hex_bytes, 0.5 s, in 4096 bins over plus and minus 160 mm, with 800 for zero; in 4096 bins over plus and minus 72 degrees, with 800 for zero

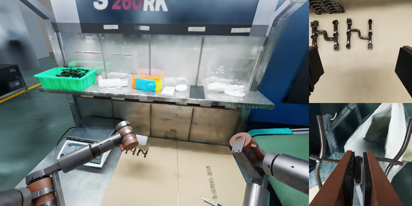R 409 671 118, 68 70 22, -43 62 -65, 6. L -81 601 603, 13 86 49, 97 -1 -25, 67. Base. Camera 714, 0 47 88, 100 -1 0

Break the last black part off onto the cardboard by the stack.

A57814B7F9237D7293FFF8017EE78B802802804142800800800
